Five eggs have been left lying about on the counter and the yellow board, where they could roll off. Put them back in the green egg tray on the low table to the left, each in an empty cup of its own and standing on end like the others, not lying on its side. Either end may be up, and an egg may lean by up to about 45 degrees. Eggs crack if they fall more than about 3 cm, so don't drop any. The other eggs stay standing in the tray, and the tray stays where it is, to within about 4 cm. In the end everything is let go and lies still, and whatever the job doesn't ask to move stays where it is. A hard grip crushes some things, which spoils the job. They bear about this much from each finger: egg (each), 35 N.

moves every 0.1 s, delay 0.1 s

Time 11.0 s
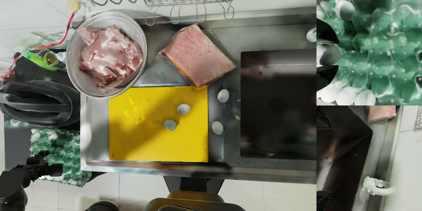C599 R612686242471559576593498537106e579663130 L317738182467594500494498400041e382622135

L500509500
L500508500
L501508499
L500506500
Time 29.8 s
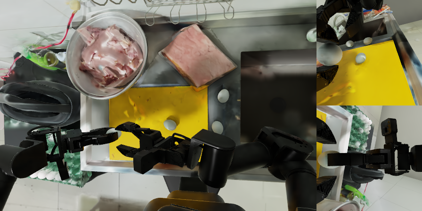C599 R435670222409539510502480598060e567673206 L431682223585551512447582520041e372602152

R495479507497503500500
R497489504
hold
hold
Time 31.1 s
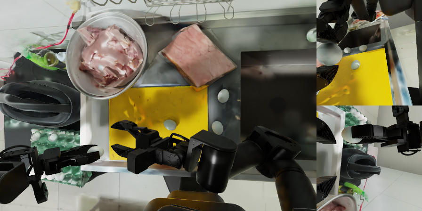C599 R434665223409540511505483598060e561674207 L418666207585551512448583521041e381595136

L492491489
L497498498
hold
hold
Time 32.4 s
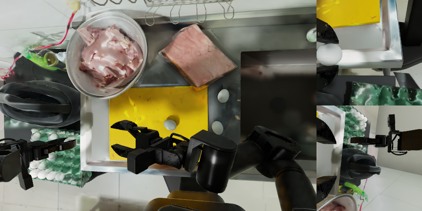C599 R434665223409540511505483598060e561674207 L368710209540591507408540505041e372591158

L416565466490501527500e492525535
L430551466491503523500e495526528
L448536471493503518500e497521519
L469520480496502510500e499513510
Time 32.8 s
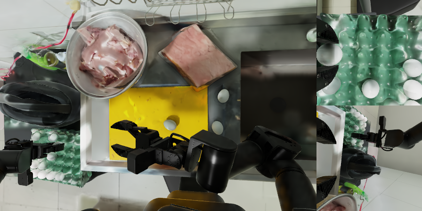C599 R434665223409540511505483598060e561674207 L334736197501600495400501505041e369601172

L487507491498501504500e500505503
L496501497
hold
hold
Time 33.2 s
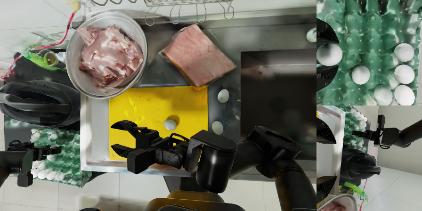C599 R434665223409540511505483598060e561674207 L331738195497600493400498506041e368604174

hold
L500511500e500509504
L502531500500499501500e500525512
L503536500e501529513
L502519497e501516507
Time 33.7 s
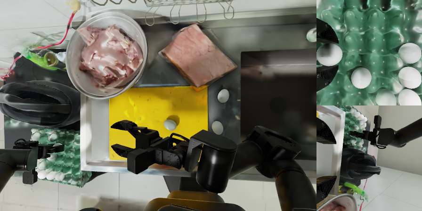C599 R434665223409540511505483598060e561674207 L332747195497600493400497506041e368609176

L498504499
L497499500
hold
hold
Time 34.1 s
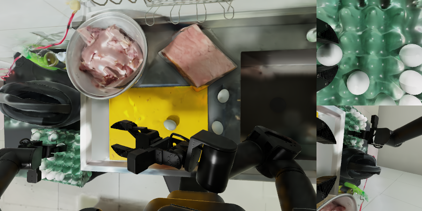C599 R434665223409540511505483598060e561674207 L331748195497600493400497505041e369612178

hold
R502504500499501500500e505501498
R509515500497502499500e515501496
R519529501495503497500e529499495
R529541502493505495500e540497493
R537547503491508495500e548493491
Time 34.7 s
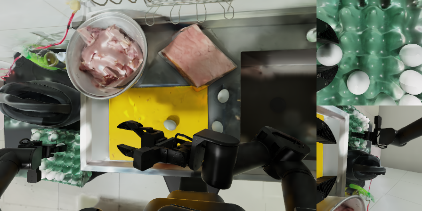C599 R439672223410542512507488599060e569673206 L331748195497600493400497505041e369611178

R545551504488510494500e553489488
R552552505486512492500e553485487
R555548508487515492500e550481486
R555542510488516492500e546479486
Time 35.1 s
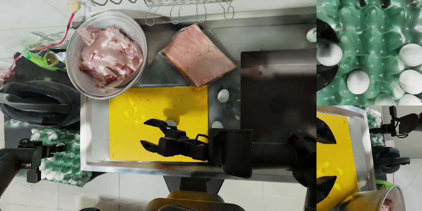C599 R459693225417553518525506597060e590667201 L331748195497600493400497505041e369611178

R551537507488514492500e539480487
R542527506491512494500e529483490
R527516505495508496500e518489493
R512508500498503498500e507495497
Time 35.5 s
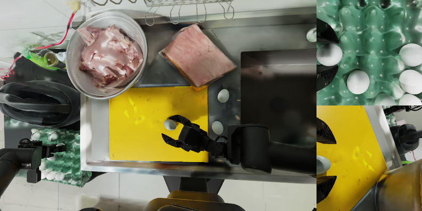C599 R476704228426563524542516590060e603661198 L331748195497600493400497505041e369611178

R502502499
R501502499
hold
hold
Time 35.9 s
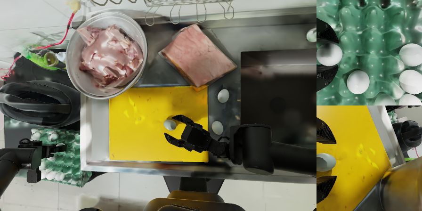C599 R476704228426563524542516589060e603661197 L331748195497600493400497505041e369611178

R497512502500499500500e498502500
R492535503500496500500e493506500
R491541500499495499500e491507500
R496524497e494504501
R498505499
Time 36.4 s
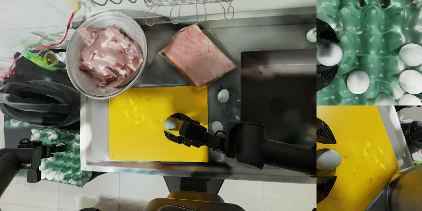C599 R474716228426564520538516591060e602662197 L331748195497600493400497505041e369611178

R498499501
hold
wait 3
R500500499500500500494 L500500500499500500520
R500500499500500500494 L500500500499500500520
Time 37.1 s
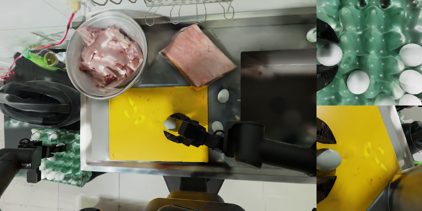C599 R474716229426564520538516591060e601663197 L331748195496600492400497505044e369611178

R500500500500500500488 L501501500500501500517
R500500500500500500488 L502501501500501500507
R500500500500500500488
R500500500500500500488
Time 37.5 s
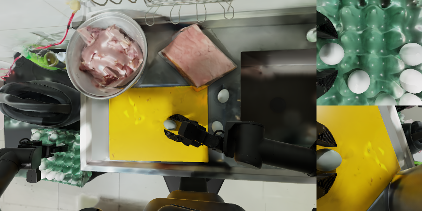C599 R474716228426564520538516591046e601663197 L331748195496600492400497506060e369611178

R500500500500500500488
R500500500500500500488
R500500500500500500488
R500500500500500500494
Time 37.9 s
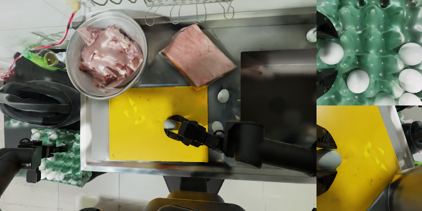C599 R474716228426564520538516591042e601663197 L331748195496600492400497506060e369611178

R500500500500500500494
R498489500501500500494 L500495500
R496479499501500501504 L500489500
R480470500505497506500 L498481500
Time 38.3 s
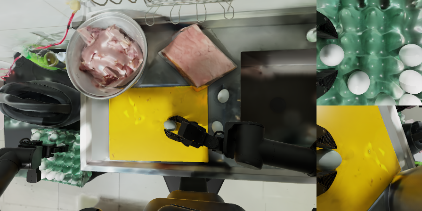C599 R474714228426564520538516591042e601663198 L332747195496600492400497506060e369610177

R468470499508494508500 L498476500
R463472494509492510500 L502476501
R464474495510491512500 L505478501
R467478494510491511500 L515479503502499496500
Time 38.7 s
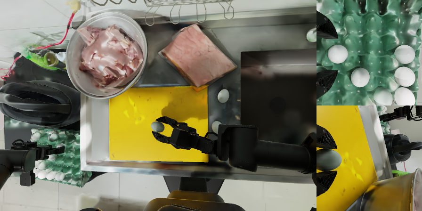C599 R461702227417551520528508596042e597664201 L332738195496600492400497506060e369603174

R468480494510491511500 L522478504503498493500
R467479494510491511500 L526478504503498492500
R467480495510491510500 L528478505504498491500
R466479495510491511500 L530478505504498490500
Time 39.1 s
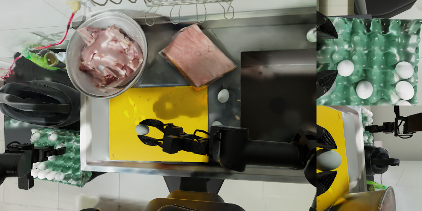C599 R446692225406532514513495599042e590667204 L343729197508600497400508503060e370594169

R467479496510492511500 L530478505504498490500
R468481496510492511500 L531479506504498490500
R467480496511491511500 L532479505504498490500
R472485497509493509500 L527482505504498492500
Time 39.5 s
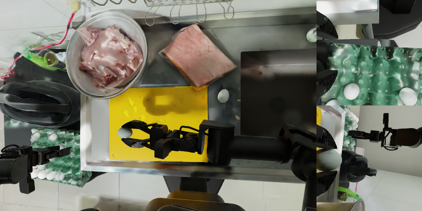C599 R432683223401514506503481598042e582669208 L357720199523597502403523502060e371588165

R477487498507494507500 L521485504503499494500
R488494499503497503500 L511492501502499496500
R497498501 L503497501
hold
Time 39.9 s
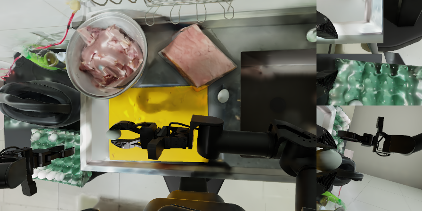C599 R426680222400508501499476597042e576669210 L362717200529596505404529501060e373585162

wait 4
L513493507501500496500e501498500
L548476525505501484500e502493500
L587450544509503471500e504487501
L608427548511506463500e506483502
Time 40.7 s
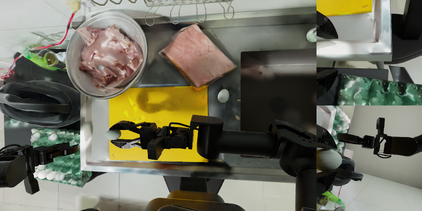C599 R426679222400508501499476597042e576669210 L376709207545589510411545503060e373583162

L607414539510508462500e506482502
L588420524508509468500e506484502
L554446510505507480500e504489501
L521479502501503493500e502495501
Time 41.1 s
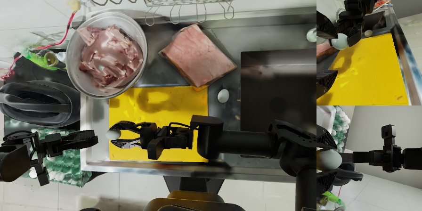C599 R426679222400508501499476597042e576669210 L418674221584552513446582520060e375577163

L504497500
hold
hold
hold
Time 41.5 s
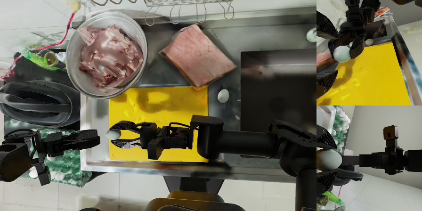C599 R426679222400508501499476597042e576669210 L418674221585552513447582520060e375577164

L513509501e497505503
L538523505e492516509
L546523505e491519510
L527510500e495511506
L507502500
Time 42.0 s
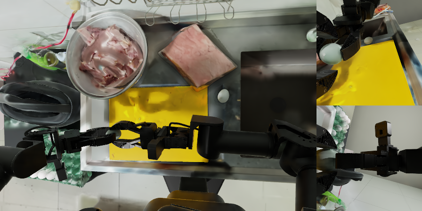C599 R426679222400508501499476597042e576669210 L431681223585552512447582520060e373581166

hold
hold
hold
L501500500500500500494
L500500500500500500494
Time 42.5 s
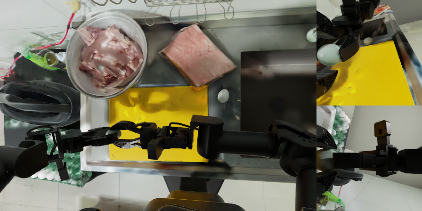C599 R426679222400508501499476597042e576669210 L431681223585552512447582520060e373581166

L500500500501500500488
L500500500501500500488
L500500499500500500488
L499500500500500500488
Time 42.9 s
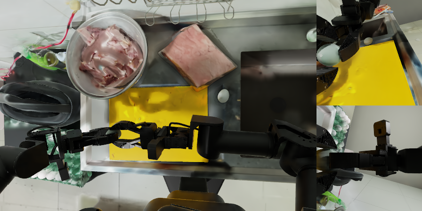C599 R426679222400508501499476597042e576669210 L431681223585552513447582520048e373581166

L499500500500500500488
L500499500500500500488
L500499500500500500488
L500500500500500500494
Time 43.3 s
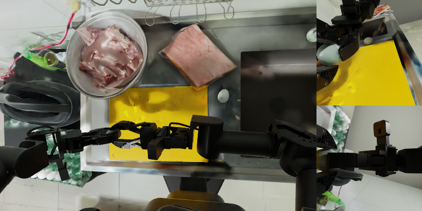C599 R426679222400508501499476597042e576669210 L431681223585552513447582520041e373581166

L500500500500500500494
L500500500500500500494
L500500500500500500504
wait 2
R500500500500500500520
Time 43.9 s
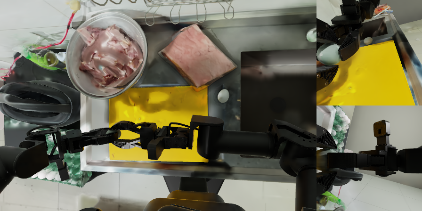C599 R426679222400508501499476597042e576669210 L431681223585552513447582520041e373581166

R500500500500500500520
R500500500500500500516
R500500500500500500507
hold
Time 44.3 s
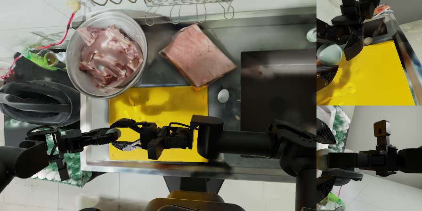C599 R426679222400508501499476597060e576669210 L431681223585552513447582520041e373581166

hold
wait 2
R509493498
R519486497
R523478497502496500500
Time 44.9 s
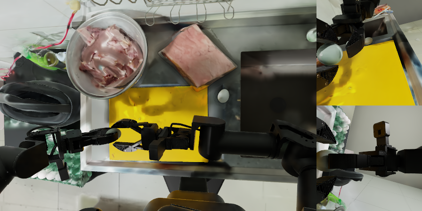C599 R430677221400508501499476597061e579668211 L431681223585552513447582520041e373581166

R523474497504492500500
R515476501507488499500
R508482502509484498500
R505484505510483498500
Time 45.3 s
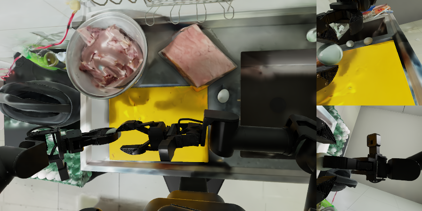C599 R437669220402511484481469593061e585662217 L431681223585552513447582520041e373581166

R505485506509484499500
R505485506509484499500
R506487505509484498500
R505488505508486499500
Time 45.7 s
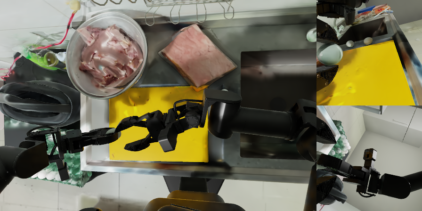C599 R440665221409517462458459581061e582655225 L431681223585552513447582520041e373581166

R504491505506489499500
R502495503503495499500
R499496502
R499498499
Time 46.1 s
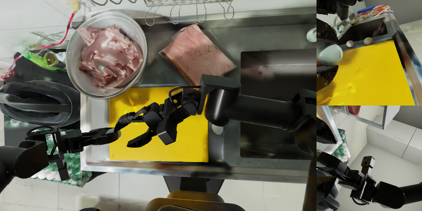C599 R441663222413521454450456575061e580651230 L431681223585552513447582520041e373581166

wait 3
L496502499500500501500e500500499
L484508498501500505500e501501494
L467517496502499511500e502501487
L450524494503498516500e503502479
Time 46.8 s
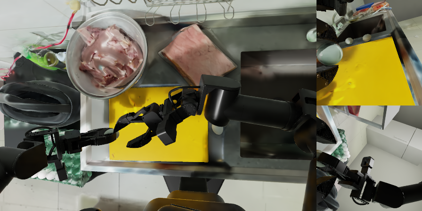C599 R441662222414521454450456574061e580651230 L427684222582556513442579521041e373582164

L436528490503497520500e504505473
L425531486503496523500e505508469
L418533480502495524500e506513466
L415535473501494524500e507519464
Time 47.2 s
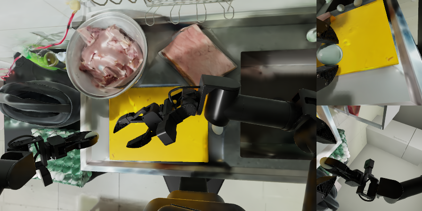C599 R441662222414521454450456574061e580651230 L394698215556581518418553521041e376585151

L416536467501493524500e509525463
L422538462499492522500e510530464
L431541458498492520500e510536468
L443543459497493518500e511539473
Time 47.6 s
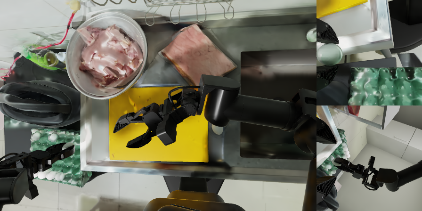C599 R441662222414521454450456574061e580651230 L360714199523595520403521513041e379596138

L457543460496494515500e511540478
L469542466497495512500e511539483
L479539472497496510500e510536488
L487534478497498507500e508531493
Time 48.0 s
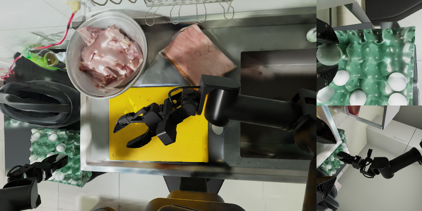C599 R441662222414521454450456574061e580651230 L344731184502599515400501506041e384610130

L493526487498499504500e506524496
L496515492498499503500e504515498
L499506498e502506499
hold
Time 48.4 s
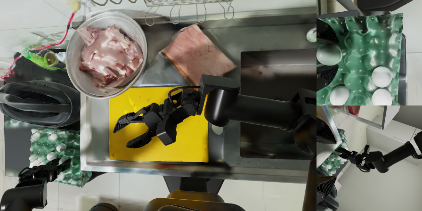C599 R441662222414521454450456574061e580651230 L342738180497599512400497505041e386618128

hold
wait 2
L500511499e500507502
L501531499e498519508
L501535500e497521511
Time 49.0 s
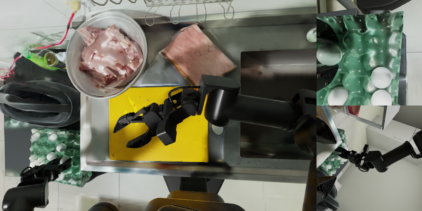C599 R441662222414521454450456574061e580651230 L342744180497599512400496505041e386620129

L502519501e498511506
L500505501
hold
hold
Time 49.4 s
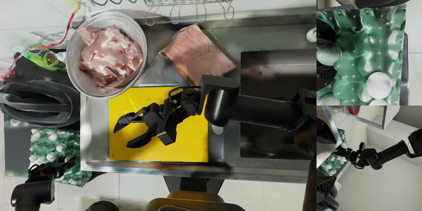C599 R441662222414521454450456574061e579650231 L343749180497599512400497505041e385624131

hold
R503503496501497500500e500498502
R512512485506490497500e500490508
R526527473511481492500e500480515
R544539470516474488500e500470520
R564551477519469484500e501462522
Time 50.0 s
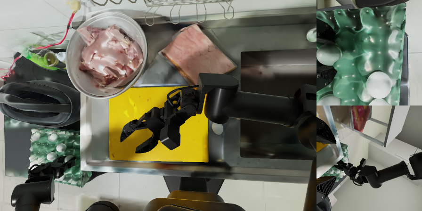C599 R449669213426532441433452557061e579645234 L343749180497599512400497505041e385624131

R584557490521466480500e502455522
R600556509522467477500e503451520
R609547527521469475500e504450516
R609534540519472475500e503453511
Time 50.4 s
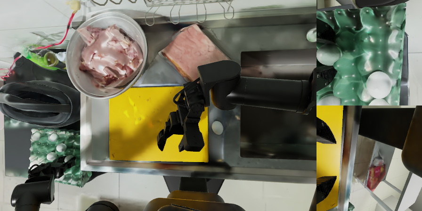C599 R491692212482570431404471496061e580626242 L343749180497599512400497505041e385624131

R598520545517477478500e503459507
R577509540513483482500e503468504
R548502526507491489500e502480502
R520501511503497495500e502492500
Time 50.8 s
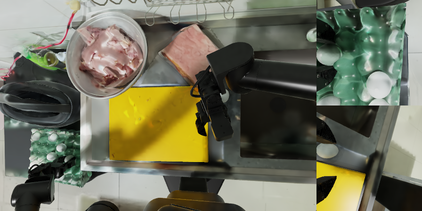C599 R522697226517582445405498468061e581613245 L343749180497599512400497505041e385624131

R506501503
R502501501
hold
hold
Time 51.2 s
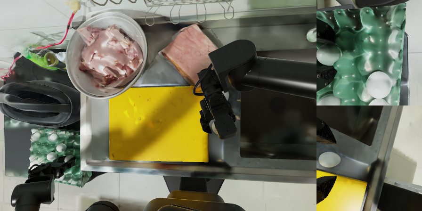C599 R523697227519582446405500467061e580614245 L343749180497599512400497505041e385624131

hold
R501514499e499509499
R502543495e494527498
R503564486e490541496
R505555483e491536495
R502526488e495518497
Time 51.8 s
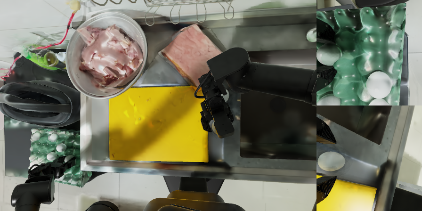C599 R525717225519582446405500467061e579622244 L343749180497599512400497505041e385624131

R499506496
hold
hold
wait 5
R500500500500499500494 L500500500501500500521
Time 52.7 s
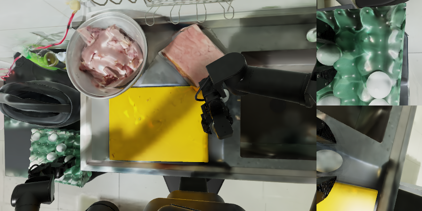C599 R525719224519582446405500468061e578625244 L343749180497599512400497505041e385624131

R500500500500499500494 L500500500501500500521
R500500500500500500488 L500500499500499500517
R500500500500500500488 L500500499500500500507
R500500500500500500488
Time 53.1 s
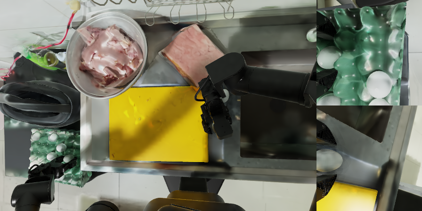C599 R525719224519582446406500467052e578625244 L343749180497599513400496505060e385625131

R500500500500500500488
R500500500500500500488
R500500500500500500488
R500500500500500500488
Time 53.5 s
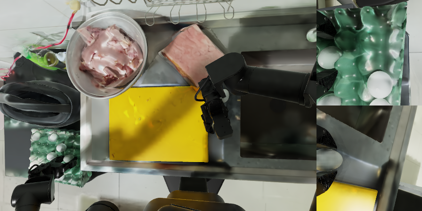C599 R525719224519582446406500467041e578625244 L343749180497599513400496505061e385625131

R500500500500500500494
R500500500500500500494
R500494500500500500494 L500488500
R500487500500500500504 L500477500
